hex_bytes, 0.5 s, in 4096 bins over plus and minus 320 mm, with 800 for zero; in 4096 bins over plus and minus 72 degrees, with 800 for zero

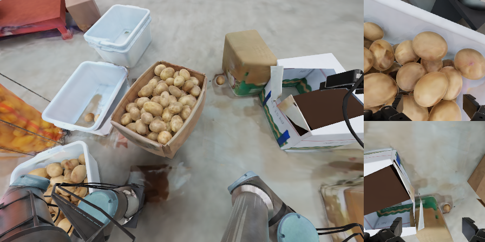R 413 329 253, 3 88 47, -99 -3 12, 88. L -540 698 -128, 12 99 -8, 66 -14 -73, 88. Camera 933, -3 90 44, 100 4 0

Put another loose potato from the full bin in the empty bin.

8008008008008008000007FF7FE88E7FD7FD802000
